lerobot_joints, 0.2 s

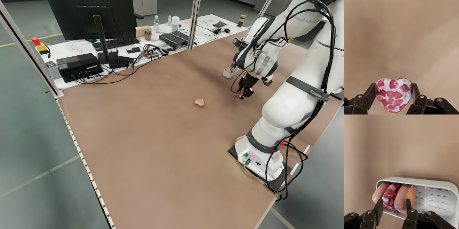R joints 9 44 38 -105 -1 160 32, 490 21 78, -2 49 -87, 4 -87 -49, 42. L joints -10 6 -36 -158 24 165 56, 270 226 45, 8 -1 -100, -83 56 -7, 61. Camera -2 1097 673, 48 -46 -75, -63 -78 8
{"right_j1.pos": 9.5, "right_j2.pos": 44.1, "right_j3.pos": 37.7, "right_j4.pos": -104.8, "right_j5.pos": -0.7, "right_j6.pos": 160.3, "right_j7.pos": 32.0, "right_grip.pos": 48, "left_j1.pos": -9.5, "left_j2.pos": 5.7, "left_j3.pos": -35.8, "left_j4.pos": -157.7, "left_j5.pos": 24.5, "left_j6.pos": 165.2, "left_j7.pos": 56.2, "left_grip.pos": 69}

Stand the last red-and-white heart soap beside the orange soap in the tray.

{"right_j1.pos": 10.4, "right_j2.pos": 44.3, "right_j3.pos": 37.4, "right_j4.pos": -103.7, "right_j5.pos": -0.7, "right_j6.pos": 159.8, "right_j7.pos": 32.5, "right_grip.pos": 54, "left_j1.pos": -11.0, "left_j2.pos": 3.5, "left_j3.pos": -35.0, "left_j4.pos": -157.9, "left_j5.pos": 32.8, "left_j6.pos": 166.6, "left_j7.pos": 56.0, "left_grip.pos": 24}
